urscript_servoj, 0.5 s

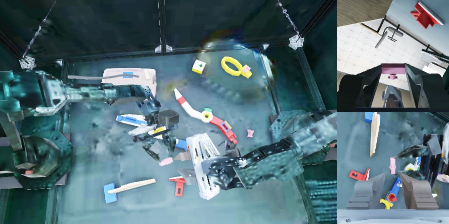R joints 21 4 10 -32 54 -160, -84 -7 199, 25 53 -81, 91 17 39, 28. L joints 21 26 15 -76 83 102, -55 34 138, -93 -25 -26, 34 -82 -46, 39. Camera -168 27 795, 37 -3 -93, -9 -100 -1
servoj([0.3668, 0.0672, 0.1696, -0.5639, 0.9363, -2.7993]) # right
rq_move(125) # right
servoj([0.3626, 0.4494, 0.2705, -1.3253, 1.4506, 1.7817]) # left
rq_move(74) # left

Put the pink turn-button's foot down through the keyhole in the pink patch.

servoj([0.3581, 0.0871, 0.1768, -0.5763, 0.9156, -2.7930]) # right
servoj([0.3648, 0.4466, 0.2648, -1.3302, 1.4527, 1.7870]) # left
rq_move(128) # left
